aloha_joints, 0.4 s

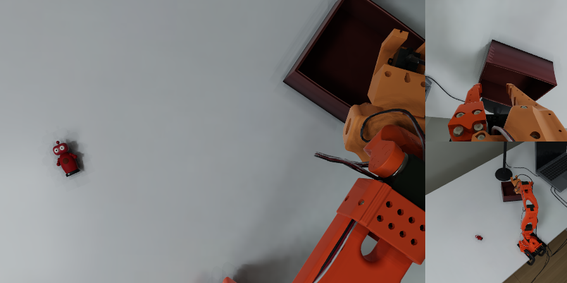R joints 33 7 -5 62 -66, 232 -156 95, 39 -25 -89, 25 95 -17, 31. Camera 189 26 477, 3 -3 -100, 3 -100 3
[0.572, 0.114, -0.093, 1.077, -1.159, 0.27]

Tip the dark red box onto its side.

[0.612, 0.331, -0.388, 1.172, -1.271, 0.26]
